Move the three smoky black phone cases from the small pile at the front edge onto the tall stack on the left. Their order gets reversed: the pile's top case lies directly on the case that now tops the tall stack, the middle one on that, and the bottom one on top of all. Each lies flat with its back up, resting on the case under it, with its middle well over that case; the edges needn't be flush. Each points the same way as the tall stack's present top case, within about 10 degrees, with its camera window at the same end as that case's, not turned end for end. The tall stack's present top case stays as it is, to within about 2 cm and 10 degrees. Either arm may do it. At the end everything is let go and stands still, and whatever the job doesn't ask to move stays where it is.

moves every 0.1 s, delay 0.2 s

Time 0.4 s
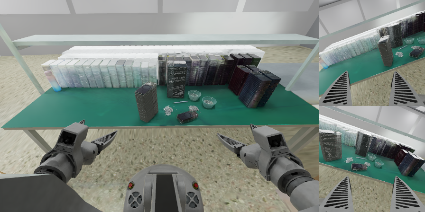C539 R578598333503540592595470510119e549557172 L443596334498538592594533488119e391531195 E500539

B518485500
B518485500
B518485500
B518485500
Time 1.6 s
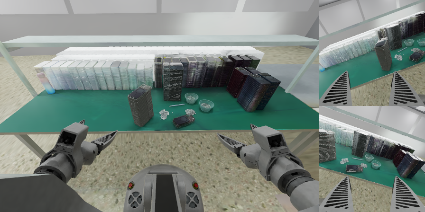C539 R576600336503540592595470510119e547558175 L442597338498538592594533488119e388533198 E500539

B518485500
B518486500
B518486500
B518486499
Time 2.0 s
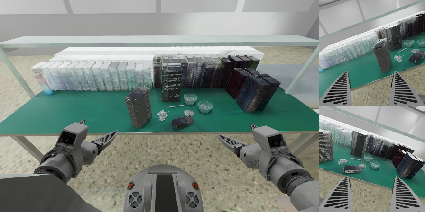C539 R575598340503540592595470510119e547556179 L441595340498538592594533488119e388530201 E500539

B517485499
B517485500
B517485500
B518485500
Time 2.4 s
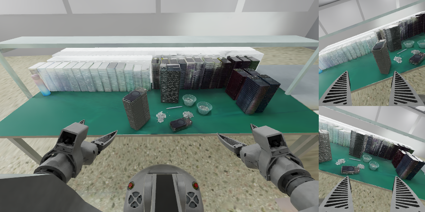C538 R577597343503540592595470510119e549556182 L443595343498538592594533489119e391530203 E500539

B518486500
B518486500
B518486500
B518485500
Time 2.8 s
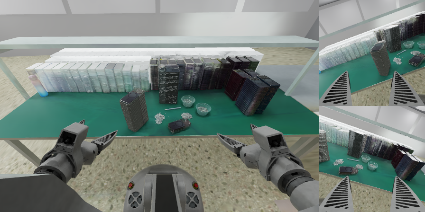C539 R576598335503540592595470510119e548557174 L442596336498538592594533488119e389531197 E500539

B518485500
B518485500
B518485500
B517485500
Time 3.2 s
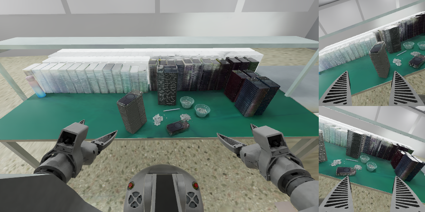C539 R575598338503540592595470510119e546556177 L441595339498538592594533488119e388531199 E500539

B517486500
B517486500
B518486500
B518485500
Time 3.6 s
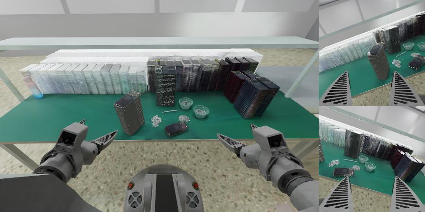C539 R576600337505540592595470508119e545558177 L442597341500538592594533487119e387533202 E500539

B518485500
B518485500
B518485500
B518486500
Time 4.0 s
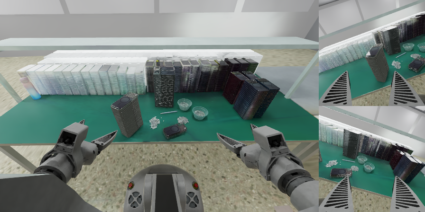C539 R575601337504540592595470509119e546559176 L441598339499538592594533487119e387534200 E500539

B518486500
B518486500
B517485500
B517485499
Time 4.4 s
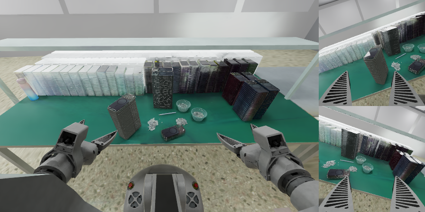C538 R576600339504540592595470509119e546559178 L442597341499538592594533487119e388533202 E500539

B517485500
B518485500
B518485500
B518486500
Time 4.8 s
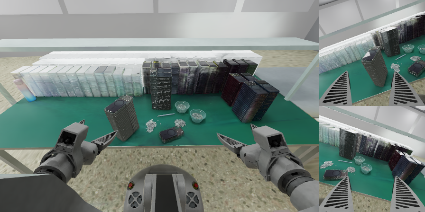C539 R576601336503540592595470510119e547560175 L442599338498538592594533488119e389534198 E500539

B518486500
B518486500
B518485500
B518485500
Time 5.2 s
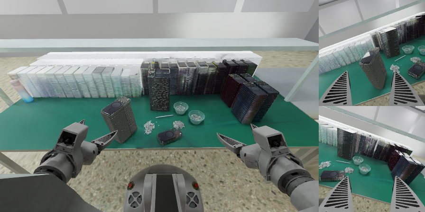C539 R578600336503540592595470509119e549558175 L444597338499538592594533488119e390533198 E500539

B518485500
B518485500
B517486500
B517486500
